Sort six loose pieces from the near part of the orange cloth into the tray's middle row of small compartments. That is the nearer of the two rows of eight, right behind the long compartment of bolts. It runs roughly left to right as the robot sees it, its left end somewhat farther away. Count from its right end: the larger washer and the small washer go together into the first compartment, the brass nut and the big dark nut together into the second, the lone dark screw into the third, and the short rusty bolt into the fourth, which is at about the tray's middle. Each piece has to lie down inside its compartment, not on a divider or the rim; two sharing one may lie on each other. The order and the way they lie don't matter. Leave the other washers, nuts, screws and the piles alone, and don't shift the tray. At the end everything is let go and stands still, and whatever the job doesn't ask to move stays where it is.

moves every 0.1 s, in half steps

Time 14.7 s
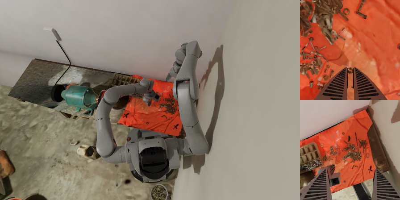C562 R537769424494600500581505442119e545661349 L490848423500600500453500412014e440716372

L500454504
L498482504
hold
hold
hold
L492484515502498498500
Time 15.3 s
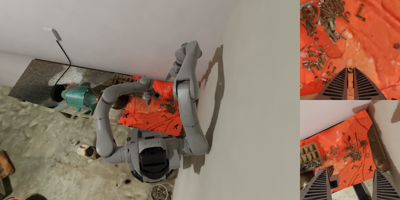C562 R537769424494600500581505442119e545661349 L490843424500600501453501412014e438712372

L484468530504496498500
L466454562511492495500
L451446593519488492500
L435456619527484489500
L428468630530482487500
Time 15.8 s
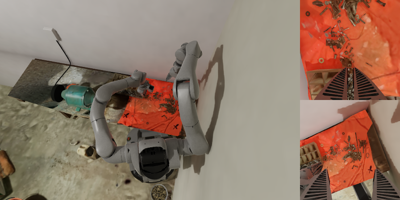C562 R537769424494600500581505442119e545661349 L479833445506599515463516409014e430709370

L427488624527482489500
L429504620525482491500
L451534587517488492500
L469556557511492495500e493562509
L489564527504496498500e501560508
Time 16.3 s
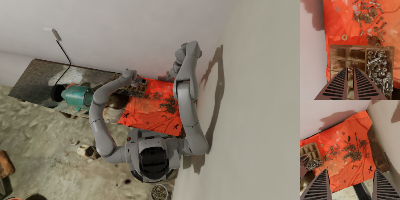C562 R537769424494600500581505442119e545661349 L467838468509594533475534409014e425718371

L495568505
L502552502
L503538504
L502522502502502500514
L502510500502502500505
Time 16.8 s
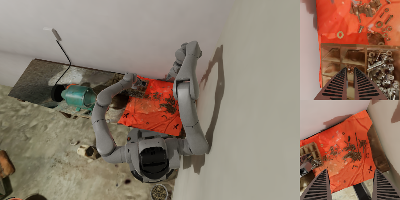C562 R537769424494600500581505442119e545661349 L467847469509594533475534409019e427725372

L500504500
L498504502
hold
hold
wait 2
L498478498
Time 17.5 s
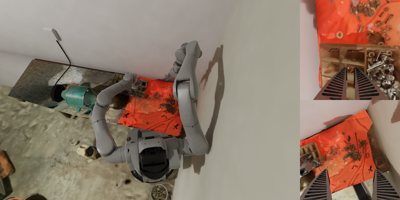C562 R537769424494600500581505442119e545661349 L467847469509594533475534410019e427724372

L498456496
L497432492
L499422490
L511432443494504501506
L522448396490508503506
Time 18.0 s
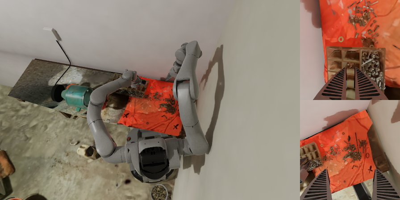C562 R537769424494600500581505442119e545661349 L468834460509595530472532409022e420714369

L530474369487512505500e447464475
L529494360487514507500e454480478
L529508354485516508500
L531506355483518508500
L533504355483518508500
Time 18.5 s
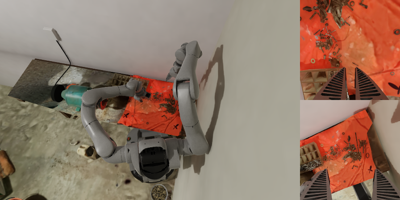C562 R537769424494600500581505442119e545661349 L477833424507598516458518411023e413708365

L533506355483518508500
L534512353483518508500e503508504
L533518355483516508500e511518509
L527542372485512506500
L523556394489510505500
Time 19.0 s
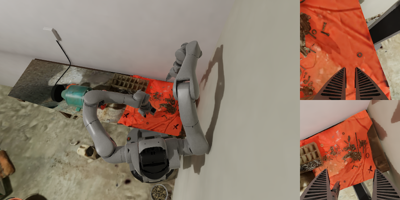C562 R537769424494600500581505442119e545661349 L484839391502600503445504416023e415710367

L515554425494508503500
L510548449494506503500
L505526474
L503508492
hold
